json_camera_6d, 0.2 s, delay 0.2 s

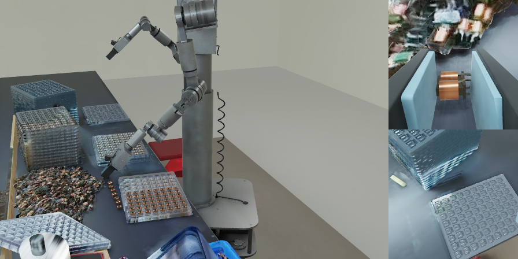R -479 -429 2580, -72 63 29, 5 -37 93, 82. L -387 193 1949, -67 74 7, -18 -25 95, 20. Base. Camera 885, 0 -94 -34
{"right": {"position": [-0.479, -0.429, 2.580], "rotation": [-0.693, -0.683, -0.232, 0.053, -0.369, 0.928], "gripper": 0.082}, "left": {"position": [-0.387, 0.193, 1.949], "rotation": [-0.722, -0.621, -0.305, -0.183, -0.254, 0.950], "gripper": 0.020}, "base": [0.000, 0.000, 0.000]}

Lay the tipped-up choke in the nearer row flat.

{"right": {"position": [-0.480, -0.429, 2.580], "rotation": [-0.692, -0.683, -0.232, 0.052, -0.369, 0.928], "gripper": 0.082}, "left": {"position": [-0.385, 0.196, 1.949], "rotation": [-0.700, -0.647, -0.303, -0.177, -0.254, 0.951], "gripper": 0.016}, "base": [0.000, 0.000, 0.000]}
